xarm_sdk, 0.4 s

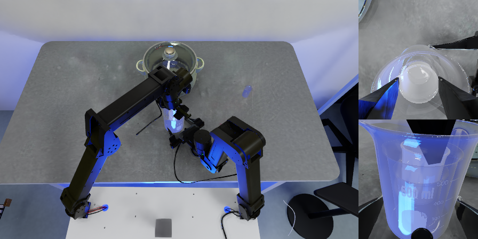R 340 -43 43, 77 60 -23, 61 -79 0, 86. L 359 -31 110, 12 -10 -99, -69 -73 -1, 47. Camera -90 -47 859, 48 -1 -87, 1 -100 1
right.set_servo_cartesian([340.0, -42.9, 42.6, 179.6, -76.8, 38.3])
right.set_gripper_position(826)
left.set_servo_cartesian([358.7, -30.7, 110.3, -179.6, -8.8, -43.3])
left.set_gripper_position(456)

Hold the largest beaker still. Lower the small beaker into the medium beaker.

right.set_servo_cartesian([340.0, -42.9, 42.4, 179.7, -76.8, 38.2])
right.set_gripper_position(745)
left.set_servo_cartesian([358.8, -30.8, 108.7, -179.3, -8.5, -43.4])
left.set_gripper_position(600)
